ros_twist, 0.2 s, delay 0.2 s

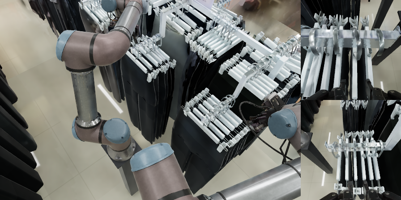R 417 -116 1322, 0 47 -88, 100 1 0, 21. L 379 652 1193, 0 -42 -91, -100 -1 0, 38. Camera -163 -208 2127, 34 43 -84, 79 -62 0

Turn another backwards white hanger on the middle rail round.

right_twist: {linear: {x: 0.000, y: 0.000, z: 0.000}, angular: {x: 0.00, y: 0.00, z: 0.00}}
right_gripper: {position: 0.020}
left_twist: {linear: {x: 0.000, y: -0.007, z: -0.008}, angular: {x: 0.00, y: 0.00, z: 0.00}}
left_gripper: {position: 0.038}
